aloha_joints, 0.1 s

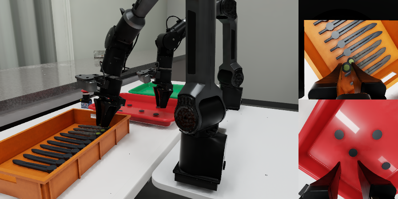R joints 51 102 -63 4 50 10, 206 -28 50, 3 9 -100, 65 -76 -5, 31. L joints -25 98 -52 24 50 -105, 286 222 56, 14 26 -95, 88 -47 0, 20. Camera -89 745 293, 39 -88 -27, -91 -41 0
[-0.437, 1.710, -0.909, 0.418, 0.866, -1.840, 0.20, 0.889, 1.782, -1.095, 0.068, 0.877, 0.183, 0.31]

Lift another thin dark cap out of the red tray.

[-0.438, 1.699, -0.894, 0.521, 0.845, -1.840, 0.15, 0.892, 1.764, -1.097, -0.007, 0.833, 0.208, 0.31]
